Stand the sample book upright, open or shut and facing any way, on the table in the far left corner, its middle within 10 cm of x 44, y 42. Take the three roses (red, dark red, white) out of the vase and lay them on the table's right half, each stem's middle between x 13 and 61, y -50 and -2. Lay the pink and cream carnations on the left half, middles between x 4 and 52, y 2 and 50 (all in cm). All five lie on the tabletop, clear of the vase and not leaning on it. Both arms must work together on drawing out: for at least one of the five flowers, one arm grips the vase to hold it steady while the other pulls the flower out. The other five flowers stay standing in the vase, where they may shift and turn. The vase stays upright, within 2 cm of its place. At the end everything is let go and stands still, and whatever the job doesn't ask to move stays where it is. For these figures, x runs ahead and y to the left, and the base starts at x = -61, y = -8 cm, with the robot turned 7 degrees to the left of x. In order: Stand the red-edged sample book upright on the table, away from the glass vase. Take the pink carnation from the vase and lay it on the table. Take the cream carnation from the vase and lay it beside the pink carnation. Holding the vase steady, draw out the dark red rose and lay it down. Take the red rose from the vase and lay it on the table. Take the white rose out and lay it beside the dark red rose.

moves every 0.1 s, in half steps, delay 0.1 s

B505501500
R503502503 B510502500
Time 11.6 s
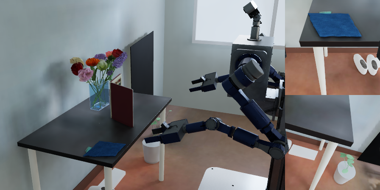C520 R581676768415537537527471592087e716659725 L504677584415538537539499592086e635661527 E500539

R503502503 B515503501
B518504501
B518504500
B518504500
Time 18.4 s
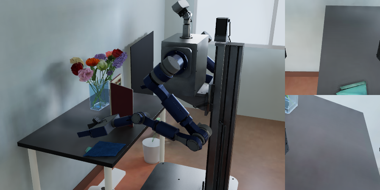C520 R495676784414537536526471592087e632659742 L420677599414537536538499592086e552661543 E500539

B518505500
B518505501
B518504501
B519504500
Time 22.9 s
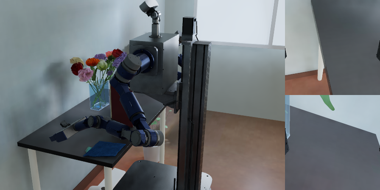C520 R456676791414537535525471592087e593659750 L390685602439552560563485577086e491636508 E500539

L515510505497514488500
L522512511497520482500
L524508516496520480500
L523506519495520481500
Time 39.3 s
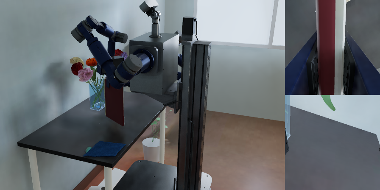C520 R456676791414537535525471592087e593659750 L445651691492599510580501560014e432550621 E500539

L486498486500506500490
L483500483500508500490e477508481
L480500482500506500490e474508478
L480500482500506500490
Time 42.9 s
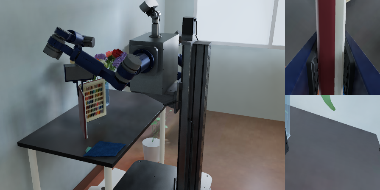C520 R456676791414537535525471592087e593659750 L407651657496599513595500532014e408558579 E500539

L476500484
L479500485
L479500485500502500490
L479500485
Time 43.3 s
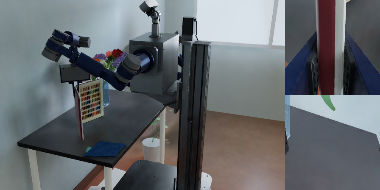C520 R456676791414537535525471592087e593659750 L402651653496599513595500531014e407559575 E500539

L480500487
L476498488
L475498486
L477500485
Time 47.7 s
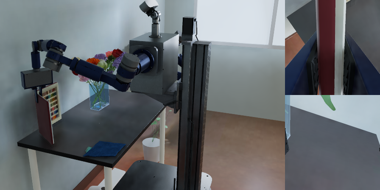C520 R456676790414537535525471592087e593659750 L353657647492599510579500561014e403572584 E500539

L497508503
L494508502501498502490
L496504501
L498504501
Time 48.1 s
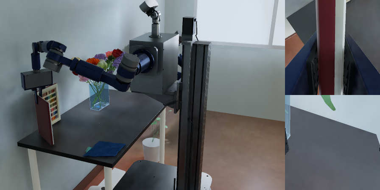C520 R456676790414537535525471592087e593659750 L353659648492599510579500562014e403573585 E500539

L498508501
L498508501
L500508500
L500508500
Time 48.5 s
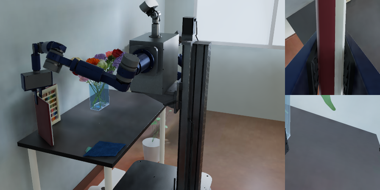C520 R456676790414537535525471592087e593659750 L352660648491599511578501562014e403574584 E500539

L500504500
L500502500500500500538
L500502500500500500538
L500500500500500500521
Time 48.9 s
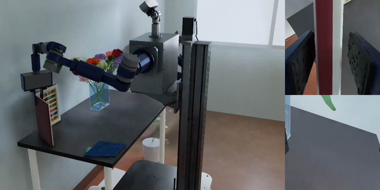C520 R456676790414537535525471592087e593659750 L352660648491599511578500562051e403574584 E500539

hold
hold
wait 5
R495502487500496500460 L502490499
R491504478503492501460 L502478499
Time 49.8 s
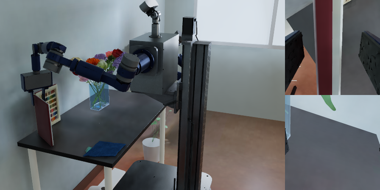C520 R455675789413536534524471593057e593658750 L352659647491599510578501562051e403573584 E500539

R492504473503492501460 L501474497
R493504477502492499472 L501478497
R491504478502492499489 L503480497
R492504475503492501500 L503480497
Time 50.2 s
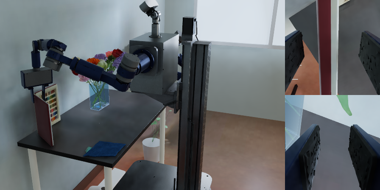C520 R454676784411536529518469593024e594658752 L353654647491599510578501562051e403571584 E500539

R492502473504492500500 L502478499
R492504473504490499500 L502478499
R492504473503490501500 L501478497
R492504473503492501500e499500498 L501478497
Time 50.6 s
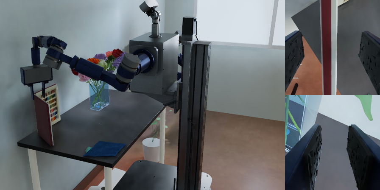C520 R452677779409535524512467594023e594657753 L353650647491599510579501562051e404569583 E500539

R490504474502492499500e497502497 L504478499
R493502481500494500500 L502484499
R493502481503492501500 L499488498502500499500
R492502475503490501500 L502490499
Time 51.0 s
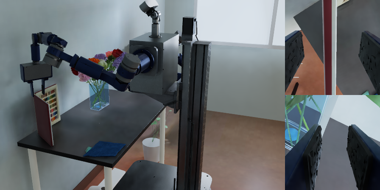C520 R450678773408535519506465594023e594657755 L354646646491599511579500562051e404567583 E500539

R492502473502492499500 L502490499502502499500
R490500474504492499500e494504500 L502490499
R490500474504490500500 L502490499502502499500
R492502473503490501500 L500490500
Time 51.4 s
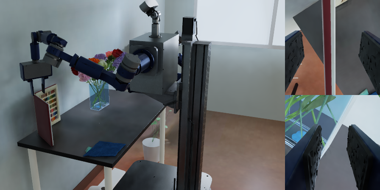C520 R449678768407534514500463593023e593657757 L354644646492599512579499561051e405567582 E500539

R492502475502492499500 L500490500502502499500
R490502476502492499500 L502490499
R490500474503490501500 L502492499503504501500
R490500474503490501500 L501496502504506500500
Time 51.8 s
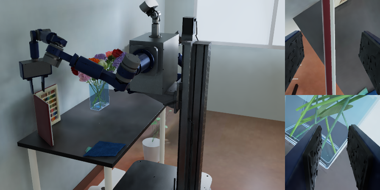C520 R447678762406534508494462592023e591658759 L354642646492599514581498559051e405566580 E500539

R490498474504492499500e490506502 L501496502506506500500
R490498474504492499500e488508498 L501498502506504500500
R490498474502490499500 L500498500504504500500
R490498474502490499500 L500496500504506500500
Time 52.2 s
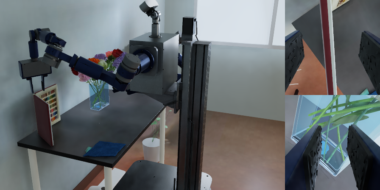C520 R444678757406534502488460591023e589659761 L354641646492598518583496556051e404566577 E500539

R490500474503492501500 L501496502506506500500
R490500476503492501500 L501498502506504498500
R491496478504492499500 L503498501506506498500
R490494476504492499500 L503500501506506500500
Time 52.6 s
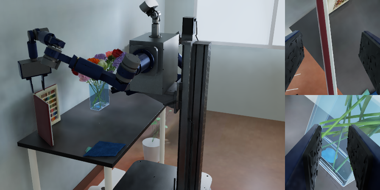C520 R442678751406535497482458589023e586659764 L354640647494597523585493552051e404567575 E500539

R490492474502490499500 L500500500506506500500
R490492474502490499500 L499500503506506500500
R489494477504492499500e481510501 L501500502506506500500
R489494477504492499500 L501500502506506500500
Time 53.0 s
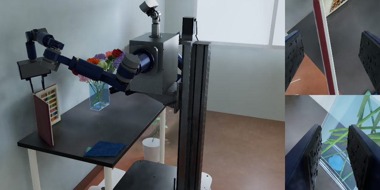C520 R440677746407536492475456586023e582661767 L354640647495596528588491547051e404569572 E500539

R490492474502490499500 L501500502506506500500
R490492476502490499500 L501500502506506500500
R489490478504492499500 L501500502506506500500
R487486479504492499500e476510499 L503500501506506500500
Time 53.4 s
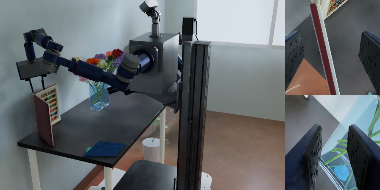C520 R438675741408537486469455583023e578662768 L354640648497595532590489542051e403570569 E500539

R487484479504492499500 L503500501506506500500
R489486478504492499500 L501500502506506500500
R488484481504490499500 L501502502506506500500
R488484481502490499500 L503502501506506500500
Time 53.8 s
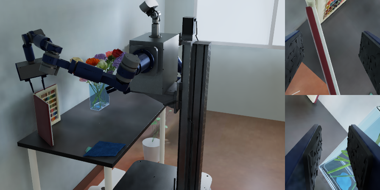C520 R435671736410539481463453580023e571664769 L355640648499593537592486537051e403572567 E500539

R489484478504492499500 L503500501506506500500
R490486480504492499500 L500500500506506500500
R489482487504492499500 L502500499506506500500
R490478491504492499500 L504500500508508499500
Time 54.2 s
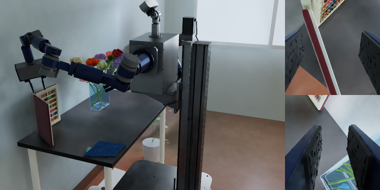C520 R433667732412541476457451576023e563665773 L355640648501591542594484531051e403574564 E500539

R491474493504492499500 L504500500508508499500
R490474491506492498500 L504500500508508499500
R490476491506492498500 L504498500509508501500
R490476491503490497500 L506500498509508501500
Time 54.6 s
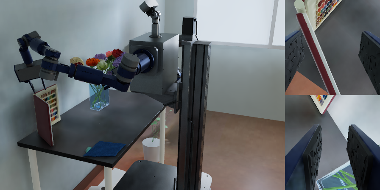C520 R431663730414543473452449571023e556665776 L356640648504588547595483525051e403576561 E500539

R494484496502494499500 L504500499504504500500
R495484504502496499500 L504500499504504499500
R497478510503496497500 L506498498506508500500
R496474512504496499500 L507498497508508499500
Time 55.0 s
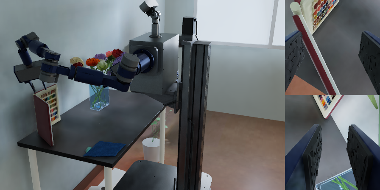C520 R430658730417545469447449568023e548663781 L357639648507586551597482518051e403578558 E500539

R495476510504496499500 L507498497509506501500
R495476510504496499500 L508498499507506502500
R496474512504494499500 L506498498506508500500
R497480510 L504498499506506500500
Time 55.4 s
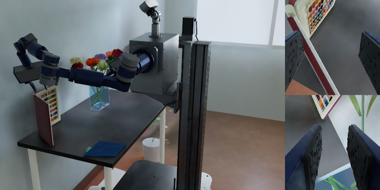C520 R430653732418547467444448565023e542661786 L359639648509583555597481512051e403580555 E500539

R493482509504496499500 L509496496509508501500
R487480511504496499500 L513496495511510500500
R486478514504496499500 L513496495511510500500
R488480513504496499500 L515494494511510500500
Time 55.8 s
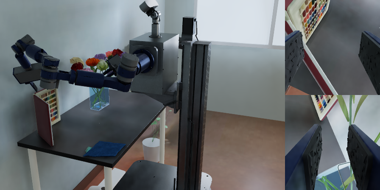C520 R428649734420549466441448562023e537657790 L361638647512579561598481504051e404583552 E500539

R489482511 L512496493509508501500
R482494503502498499500 L516496492509510501500
R475504497e477494501 L522492489513512501500
R474506493502498499500e477496496 L522490489515512500500
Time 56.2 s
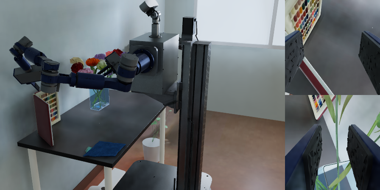C520 R424648736421550466440447560023e532655792 L365636645517573566598482495051e405586548 E500539

R479506495 L517494489511512500500
R490502497 L519494488509510501500
L523492487512510502500
L523492487512510502500
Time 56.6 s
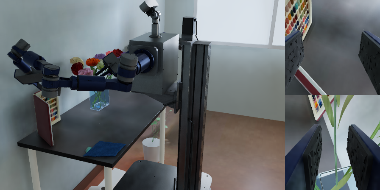C520 R421648735421550465440447559023e529655791 L369634643522568570598484485051e406589543 E500539

L522492485511510500500
L519492488509508501500
L519494488507508502500
L520494486510508503500
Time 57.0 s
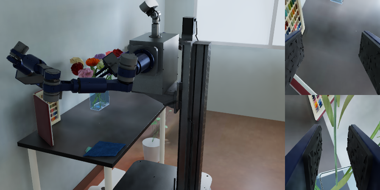C520 R421648735421550465440447559023e529655791 L374633640527563573596486477051e408592539 E500539

L522492485509508501500
L522492485509508501500
L522492485510508503500
L518494486507506502500
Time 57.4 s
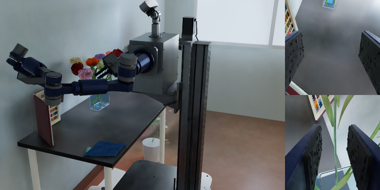C520 R421648735421550465440447559023e529655791 L379631636531558576595490469051e411594534 E500539

L518494486506506500500
L522492485509508501500
L521492483507506502500
L518494486507506502500
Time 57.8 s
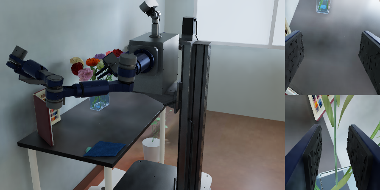C520 R421648735421550465440447559023e529655791 L383629633534554577593492465051e413596531 E500539

L516494487507506502500
L515496488504504500500
Re499492509 L513496490504504500500
Re499492509 L513496490504504500500
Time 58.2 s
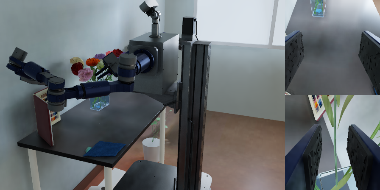C520 R421648735421550465440446559023e529655792 L386628631537551578592495460051e415598528 E500539

L510496492e505518496
L509496494503502501500e505518496
L510500494504504500500
L508500493
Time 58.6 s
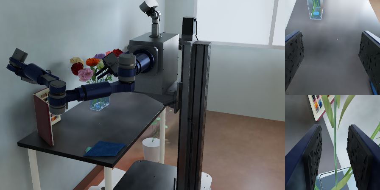C520 R421648735421550465440446559023e529654792 L389627629538549578591496458051e416600527 E500539

L508498493503502501500
L507496495
L507498495502502499500
L507498495
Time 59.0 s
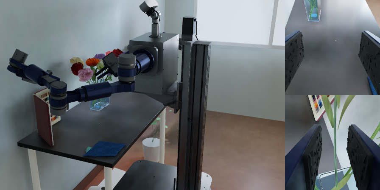C520 R421648735421550465440446559023e529654792 L390627628539548579590497457051e417601526 E500539

L507498495503502501500
L507498495
L507498495503502501500e502516499
L507498495e503516501
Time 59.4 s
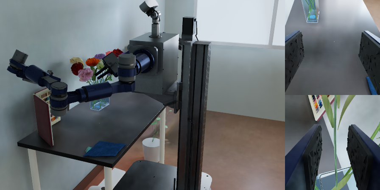C520 R421648735421550465440446559023e529654792 L391626627539546579590499456051e417602525 E500539

L507502495
L507498495502502499500
L505498496
L503500497
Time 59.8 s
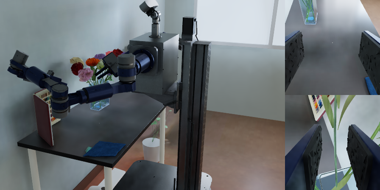C520 R421648735421550465440446559023e529654792 L393626626540546579589499455051e418603525 E500539

hold
hold
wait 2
R490504497
R483510494
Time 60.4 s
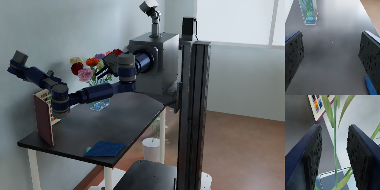C520 R420649735421550465440447559023e528655791 L393626626540546579589499455051e418603525 E500539

R481512490
R481512490
R482510492
R484510493
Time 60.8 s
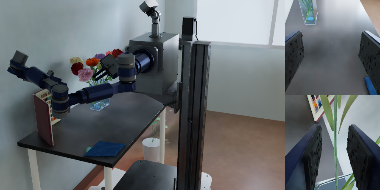C520 R416651733421550465440447559023e527656789 L393626626540546579589499455051e418603525 E500539

R490506495
R492504497
R490506495
R487508494
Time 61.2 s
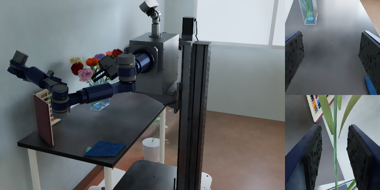C520 R414653732421550465440447559023e525657787 L393626626540546579589499455051e418603525 E500539

R490508495
R492506497
R492504497
R492504497
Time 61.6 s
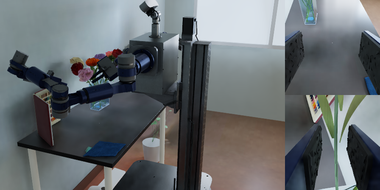C520 R412654731421550465440447559023e524657785 L393626626540546579589499455051e418603525 E500539

R492504497
R492504497
R495502498
R497502499
